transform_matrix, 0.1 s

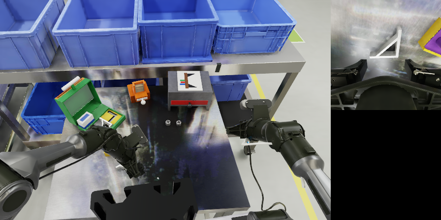R 267 -323 163, 64 -6 -76, 9 100 0, 20. L 263 46 45, 14 -30 -94, 92 38 2, 82. Camera -116 -6 739, 65 -9 -76, -14 -99 0
right matrix: -0.760 0.087 0.644 0.267 0.066 0.996 -0.057 -0.323 -0.647 0.000 -0.763 0.163; gripper: 0.020
left matrix: -0.355 0.924 0.144 0.263 0.873 0.383 -0.301 0.046 -0.333 0.019 -0.943 0.045; gripper: 0.082

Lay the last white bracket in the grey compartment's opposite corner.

right matrix: -0.759 0.086 0.645 0.267 0.065 0.996 -0.057 -0.323 -0.647 -0.001 -0.762 0.163
left matrix: -0.373 0.918 0.136 0.260 0.864 0.397 -0.311 0.045 -0.339 0.001 -0.941 0.040; gripper: 0.083
